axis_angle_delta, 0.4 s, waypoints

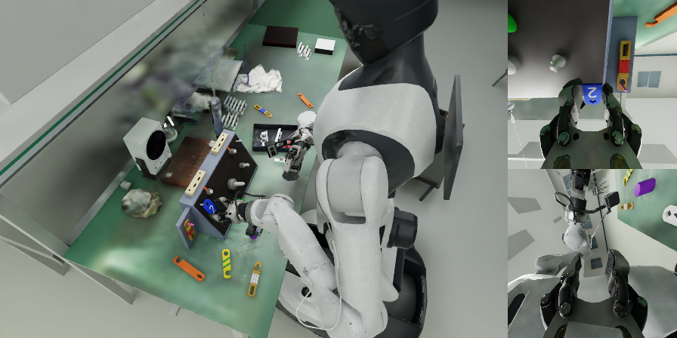R 187 33 198, 1 99 -10, -24 -9 -97, 46. L 363 247 155, 87 5 -49, -6 100 0, 34. Camera 48 628 995, 26 -56 -79, -91 -41 0

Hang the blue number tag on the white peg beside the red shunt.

right position: 0.0 0.0 0.0; rotation: -0.93 -0.16 -0.32 0.1; gripper: 4.6
left position: 0.4 0.1 -0.1; rotation: 0.90 -0.37 -0.23 0.2; gripper: 0.0
